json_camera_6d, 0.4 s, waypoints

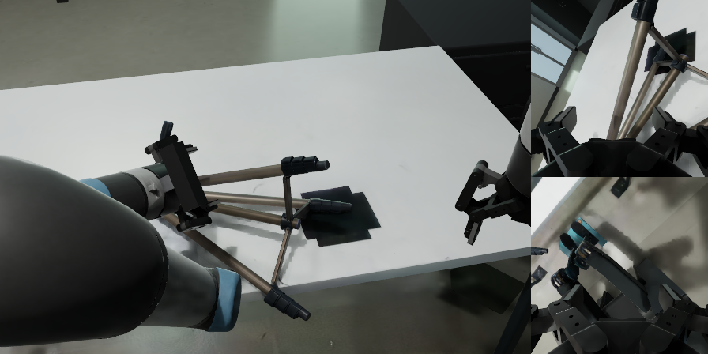R 280 85 661, -1 75 66, 84 36 -40, 85. L -103 0 946, 42 -15 89, 38 92 -2, 85. Camera 804, 0 -77 -64
{"right": {"position": [0.280, 0.085, 0.661], "rotation": [0.537, -0.549, 0.640, 0.844, 0.359, -0.399], "gripper": 0.085}, "left": {"position": [-0.103, 0.000, 0.946], "rotation": [0.820, -0.353, -0.451, 0.384, 0.923, -0.024], "gripper": 0.085}}

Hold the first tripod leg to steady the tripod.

{"right": {"position": [0.280, 0.086, 0.661], "rotation": [0.537, -0.549, 0.640, 0.844, 0.359, -0.399], "gripper": 0.085}, "left": {"position": [-0.103, 0.030, 0.963], "rotation": [0.838, -0.123, -0.531, 0.274, 0.938, 0.214], "gripper": 0.085}}
